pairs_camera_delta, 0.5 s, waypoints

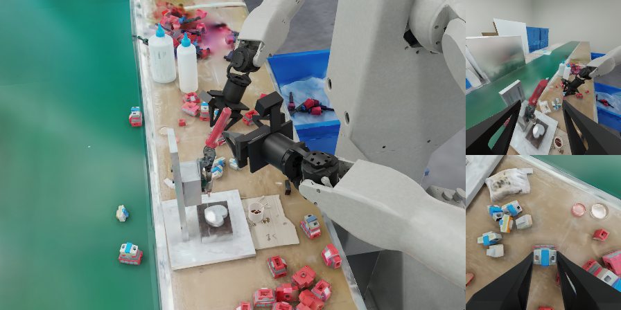R -42 -79 1464, -39 84 38, -64 -54 54, 37. L 17 -52 996, -61 -42 67, 79 -42 44, 70. Camera 1027, 0 -71 -71

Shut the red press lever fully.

R: position x=+1 y=-1 z=+0 rotation rx=-0.1 ry=+0.3 rz=-0.3 grip=-6 | L: position x=-10 y=-9 z=+10 rotation rx=-0.1 ry=+0.1 rz=-0.3 grip=+1
